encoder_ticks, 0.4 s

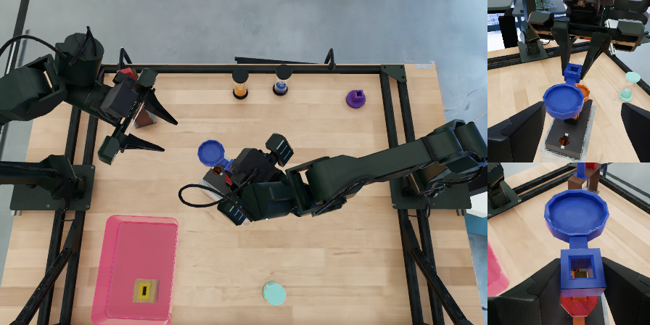R joints 18 103 96 -42 40 36, -18 15 252, 48 65 -59, 80 -60 0, 26. L joints 29 61 65 -38 44 25, 28 145 323, -33 -85 -41, -93 37 0, 55. Camera -226 -8 932, 31 0 -95, 0 -100 -1
2248,3223,3138,1573,2505,2456,26,2382,2744,2791,1616,2554,2333,55

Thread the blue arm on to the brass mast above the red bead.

2247,3221,3121,1589,2505,2451,0,2382,2744,2791,1616,2554,2333,55
